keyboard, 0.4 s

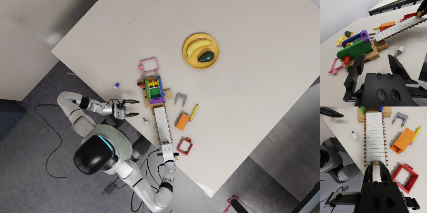R 31 1263 -143, -12 70 71, 99 -1 17, 16. L -120 1263 42, 96 26 4, -7 40 -91, 61. Camera 1327, 0 100 4, 100 0 0

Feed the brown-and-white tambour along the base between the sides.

R> a4 f8 w7 q1 x16 L> x1
